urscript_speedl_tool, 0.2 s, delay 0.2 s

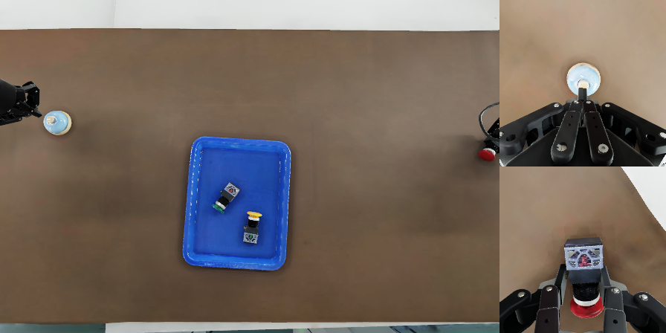R 668 842 156, 0 100 -1, 72 -1 -70, 37. L -514 771 219, 0 100 -1, 72 1 69, 1. Camera 866, 1 99 11, 100 -1 0

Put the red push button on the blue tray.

speedl(in_tool([-0.003, 0.001, 0.000, 0.00, 0.00, 0.00]), a=5) # right
rq_move(255) # right
speedl(in_tool([0.000, 0.000, 0.000, 0.00, 0.00, 0.00]), a=5) # left
rq_move(255) # left
